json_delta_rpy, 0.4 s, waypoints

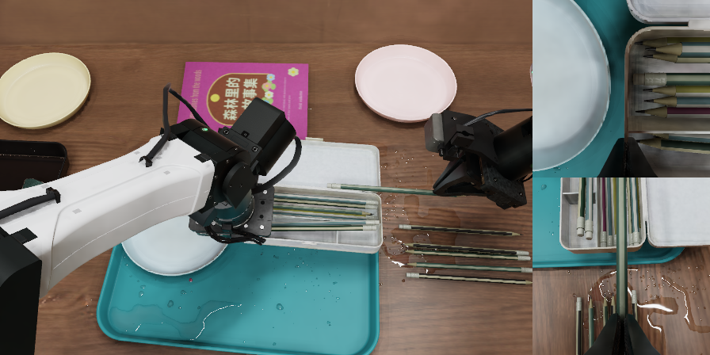R 340 -213 146, 1 56 -83, 99 -9 -5, 5. L 312 61 91, 23 1 -97, -6 -100 -3, 2. Camera 1 -14 729, 52 5 -85, 4 -100 -4

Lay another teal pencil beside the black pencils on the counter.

{"right": {"position": {"x": 19.8, "y": -102.9, "z": -20.6}, "rotation": {"roll": 0.8, "pitch": -1.8, "yaw": 1.6}, "grip": 0.01}, "left": {"rotation": {"roll": 0.1, "pitch": 0.0, "yaw": 0.0}, "grip": 0.00}}
